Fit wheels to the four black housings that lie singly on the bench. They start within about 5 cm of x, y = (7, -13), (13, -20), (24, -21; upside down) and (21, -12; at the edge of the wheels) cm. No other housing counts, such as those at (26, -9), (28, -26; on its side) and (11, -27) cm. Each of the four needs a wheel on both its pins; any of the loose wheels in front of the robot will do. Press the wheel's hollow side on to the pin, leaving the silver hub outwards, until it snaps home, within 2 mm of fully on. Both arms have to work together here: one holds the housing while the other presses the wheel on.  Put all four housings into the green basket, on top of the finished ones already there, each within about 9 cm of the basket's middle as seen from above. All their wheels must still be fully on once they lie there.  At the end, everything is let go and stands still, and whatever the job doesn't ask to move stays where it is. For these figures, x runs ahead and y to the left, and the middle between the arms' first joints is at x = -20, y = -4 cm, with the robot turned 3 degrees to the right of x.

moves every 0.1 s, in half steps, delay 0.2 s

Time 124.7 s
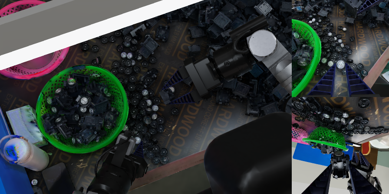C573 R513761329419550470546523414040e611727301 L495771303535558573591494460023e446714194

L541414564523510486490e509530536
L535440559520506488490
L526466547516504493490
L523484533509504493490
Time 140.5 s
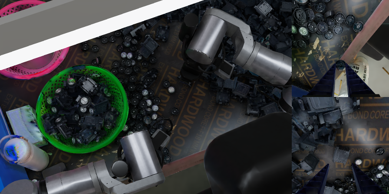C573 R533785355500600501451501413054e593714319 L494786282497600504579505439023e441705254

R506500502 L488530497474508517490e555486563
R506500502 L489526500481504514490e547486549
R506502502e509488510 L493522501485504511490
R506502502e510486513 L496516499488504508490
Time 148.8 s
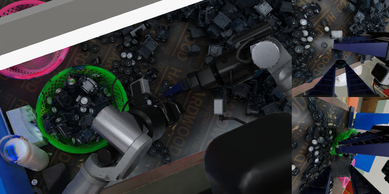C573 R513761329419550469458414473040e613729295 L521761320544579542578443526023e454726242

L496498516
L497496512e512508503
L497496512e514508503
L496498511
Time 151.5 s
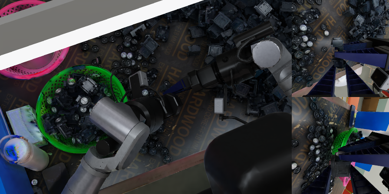C573 R514762330419550470457414472040e613729295 L520762324545579541578443526023e457726245

R497498492 L497498507
R497498492 L497498507
R497498492 L497498507
R497498492 L497498507
R497498492 L498498506
R497498492 L498498506
R497498492 L497498507
R497498492 L497498507
R497498492 L498498506
R497498492 L498498506
R497498492 L495498507
R497498492 L495498507
R497498492 L495498507
R497498492 L494496509
R497498492 L494496509
R497498492 L494496509
R497498492 L494496509
R497498492 L494498509
R497498492 L494498509
R497498492 L494496509
R497498492 L494496509
R497498492 L494496509
R497498492 L494498509
R497498492 L494498509
R497498492 L494496509
R497498492 L494496509
R497498492 L494496509
R497498492 L497498501
R497498492 L500498496
R497498492 L502500490
R498500495 L504502489
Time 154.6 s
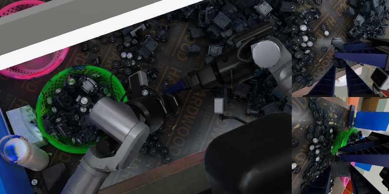C573 R514762330419550470457414473040e613729295 L520761324545579542578443526023e457726245

L508504486
L509504484498500499490
R497498503 L510502487
R496498505 L508502490
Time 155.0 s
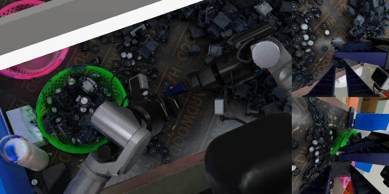C573 R514762329419550469457414473040e613729295 L520761323543579543578443526023e457727243

L503500497
hold
R501504503
R501504503
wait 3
L497498501
L495494502
L490494509
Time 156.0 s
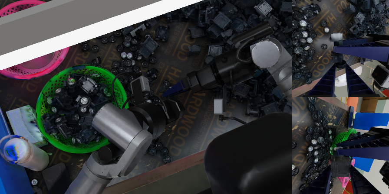C573 R513761329419549469458414473040e613729295 L522762321544579542578443526023e457727243

L490494513
L490496515
L490496513
L492496514
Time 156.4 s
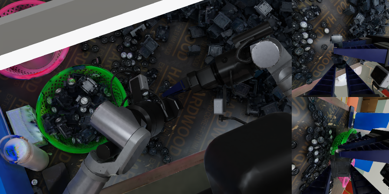C573 R513761329419550469458414473040e613729295 L521761322544579542578443526023e456726243

L492496514
L496496511
L496496509
L497496507
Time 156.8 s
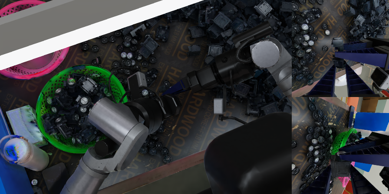C573 R513761330419550469458414473040e613729295 L519761323544580541578443527023e456726244

L497496507
L497496507
L497496507
L497496507
L497496507
L499498504
hold
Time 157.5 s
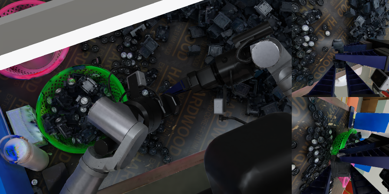C573 R513761329419550469458414473040e613729295 L519761324544580541578443527023e456726245

hold
L501500498
L501500496
L501500496500500500514
L503500497500500500508
hold
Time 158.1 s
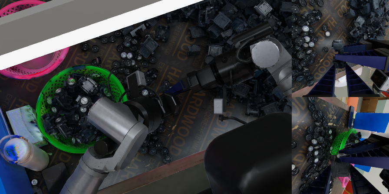C573 R513761329419550469458414473040e613729295 L519761324544579542578443526024e456726245

hold
L501502496
L501502496
hold
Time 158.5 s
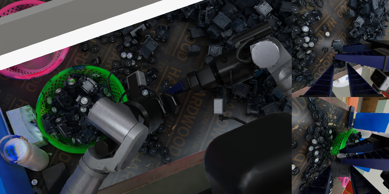C573 R513761330419550469458414472040e613729295 L519761324544579542578443526031e456726244

L502500484498500499510
L505496472498500499510
L504502457509502506505
L504506448517506511500
R500498500535478514490 L504516441523508513490
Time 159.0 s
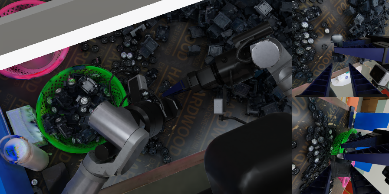C573 R513761330419550469458414472040e613729295 L520760321543579543578443526040e456727241

R500498500573456527490 L500522446528510516490e515524398
R501500503582450531490 L500530442527512517495e525522383
R499500502582450531490 L500532446528510516500
R501500503581450530490 L497536447527510517500
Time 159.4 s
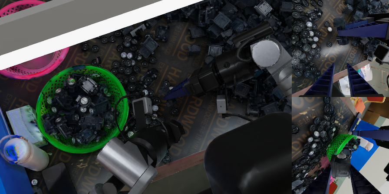C573 R513761329419550469479426436040e612729296 L519764311537574555586449510031e456729224

R499500502581450530490 L497538447526510517500e526484381
R499500502582450531490 L497540449526510517500e539478380
R498498499582448531490 L493544452526508515500
R498498499581448530490e478500511 L491550453526508517500
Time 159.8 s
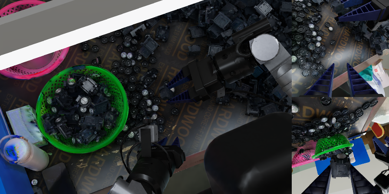C573 R514761329419550470523479405040e611728298 L518770302533565569592461493031e461728200

R497498501582448531490e478500511 L491552453525508519500e578470402
R499496508580452532490 L488554461524504516500e571472425
R499496508569460528490 L487550467520504514500
R500496506547472517490 L491538475514504512500
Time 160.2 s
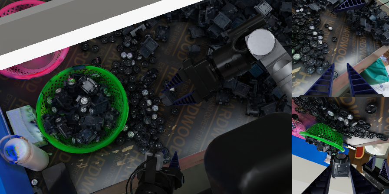C573 R513762328420550469555544429040e608728300 L517778294530552580595476479031e471722180

R500498504543474515490 L492530482513504510500
R499498502545472516490 L494528487513504510500
R500500500538476513490 L494528489512504509500
R500498500532480511490 L495522491510502506500
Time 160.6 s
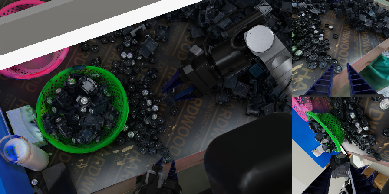C573 R513761329419550470558574467040e607727302 L516784289529544585596487474031e476720175

R500500500523486507490 L496518494509502506500
R500500500526484510490 L496514494507502505500
R500500500535478514490 L497514497506502507500
R500500500540476514490 L498514499508504507500
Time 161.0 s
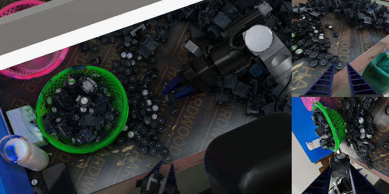C573 R513761329419550470554584496040e607727303 L515788287529538588595494471031e478720176

R500498500538476513490 L497514501510504506500e483508515
R500498500529482509490 L498512499507502505500e481508514
R500500500514492503490 L499508497
hold
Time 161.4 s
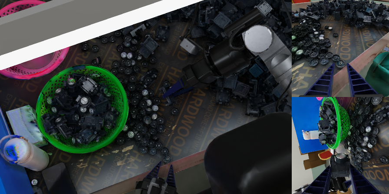C573 R513761329419550470545586523040e607727303 L515790287529534589595499469031e477721177

hold
hold
L500512504
L502524505
L503526510
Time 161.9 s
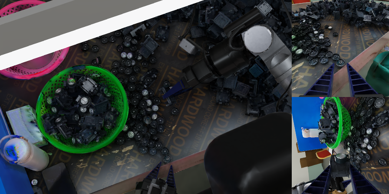C573 R513761329419551470543586528040e607726303 L515791287529534589595500469031e476722178

L504524512
L506514517
L509506521e496514520
L506502517e494510515
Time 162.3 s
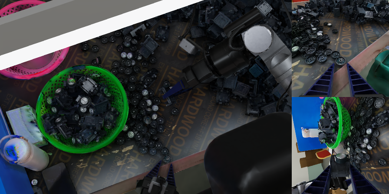C573 R513761329419551470543586528040e607726303 L515796289529534589595500469031e476725181

L506502511
L503504503
hold
L500502500500500500477
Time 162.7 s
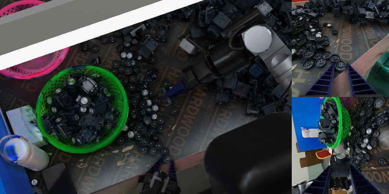C573 R513761329419551470543586528040e607726303 L516796292529534589595500469031e476726183

L500500500500500500477
L502500501500500500485
L502500501500500500485
L500500500500500500485
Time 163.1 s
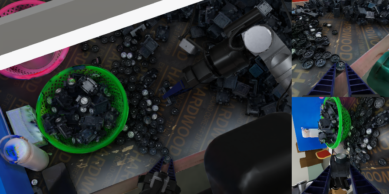C573 R513761329419551470543586528040e607726303 L517796292529534589595500469024e477726183

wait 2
L500484500497502503490
L500468500494502504490
L496458500484504509490
L494458498474506516490
L488458502474506517490
L484470498471506519490
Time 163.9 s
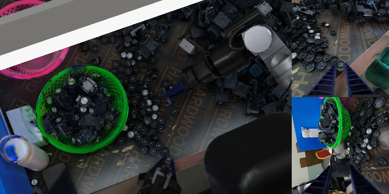C573 R513761329419551470543586528040e607726303 L517791292530545584594502465024e480724179

L478482496470506520490
L476486495469506518490e549522524
L472490495469506518490e534530539
L467490497471506519490
